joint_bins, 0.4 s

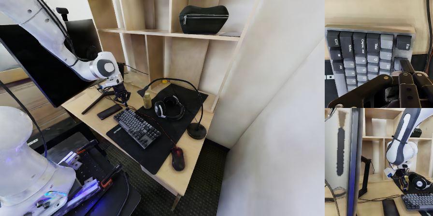R joints 52 24 -30 -129 -2 141 120, 485 143 78, -5 -26 -96, 99 -11 -2, 0. Camera 160 -417 554, 62 44 -65, 58 -81 0

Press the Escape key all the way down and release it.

128 128 128 129 128 126 127 1
